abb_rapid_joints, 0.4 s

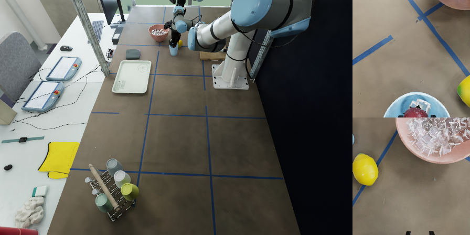R joints 62 -101 121 -85 127 8, 394 -559 193, 0 0 -100, 51 -86 0, 27. L joints -22 -180 -29 -113 -98 -41, 449 -279 80, 13 -9 -99, -59 -81 0, 37. Camera 380 1114 1011, 2 -57 -82, -100 -3 -1
T_ROB_R: MoveAbsJ [61.5,-100.5,121.1,-84.6,126.8,7.5], vmax, fine, tool0;
T_ROB_R: g_MoveTo 27.1;
T_ROB_L: MoveAbsJ [-21.8,-180.4,-28.8,-112.7,-98.3,-40.9], vmax, fine, tool0;
T_ROB_L: g_MoveTo 36.6;

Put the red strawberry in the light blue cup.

T_ROB_R: g_MoveTo 26.3;
T_ROB_L: MoveAbsJ [-22.2,-178.6,-36.4,-106.9,-98.6,-40.7], vmax, fine, tool0;
T_ROB_L: g_MoveTo 39.6;
